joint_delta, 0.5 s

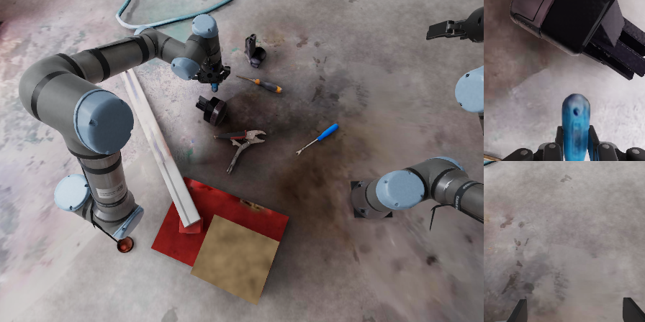R joints -71 -53 -110 -79 82 17, 372 -554 431, 48 2 -88, 0 -100 -2, 88. L joints -119 -117 -98 -55 90 151, 473 92 52, 0 0 -100, -1 100 0, 25. Camera -143 -21 1060, 27 0 -96, -1 -100 -1

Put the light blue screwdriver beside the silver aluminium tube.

L499484490526500498475
